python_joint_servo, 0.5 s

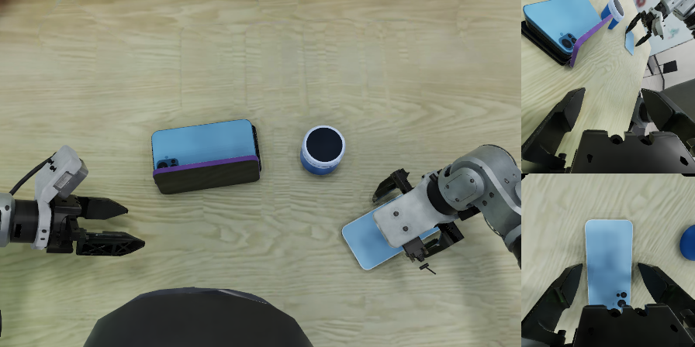R joints -47 -66 48 17 1 -25 74, 224 -202 21, -18 33 -93, 88 48 0, 81. L joints -20 63 3 -9 -44 69 -72, 204 153 92, 4 -85 -53, -58 -45 68, 81. Camera 111 -15 705, 26 0 -97, 1 -100 0
right.servo_j([-0.818, -1.151, 0.842, 0.301, 0.025, -0.438, 1.293])
right.gripper.move(0.081)
left.servo_j([-0.345, 1.102, 0.046, -0.153, -0.760, 1.212, -1.255])
left.gripper.move(0.081)

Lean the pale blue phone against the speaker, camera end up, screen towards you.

right.servo_j([-0.813, -1.124, 0.857, 0.325, -0.003, -0.443, 1.274])
left.gripper.move(0.082)
